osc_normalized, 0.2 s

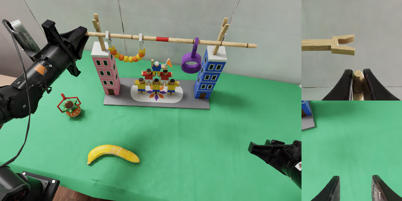R 215 -330 257, 62 -5 -78, -10 -99 -1, 30. L 366 191 374, 96 -27 1, -1 3 100, 10. Camera 10 -66 724, 49 11 -86, 21 -98 0

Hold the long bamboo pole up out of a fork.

[0.000, 0.000, 0.000, 0.000, 0.000, 0.000, 0.39, 0.023, 0.011, -0.051, 0.007, 0.003, -0.033, 1.00]
